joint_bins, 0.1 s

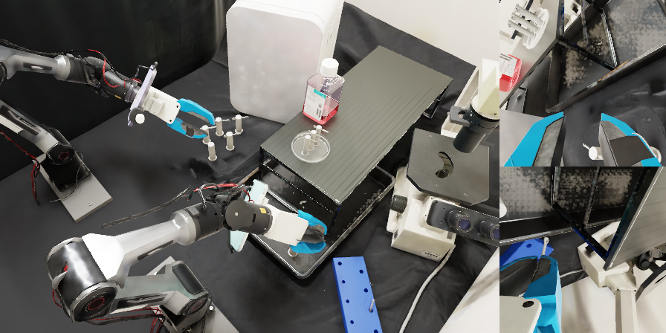R joints -5 56 -27 -37 27 63, 299 -385 118, 66 -34 -67, 74 20 64, 2. L joints 1 74 -30 93 -49 133, 319 25 156, 47 -77 -44, -65 3 -76, 30. Camera -108 -562 904, 44 44 -79, 71 -71 0

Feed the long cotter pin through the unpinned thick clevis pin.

137 121 134 123 125 141 0 128 128 128 128 128 128 56
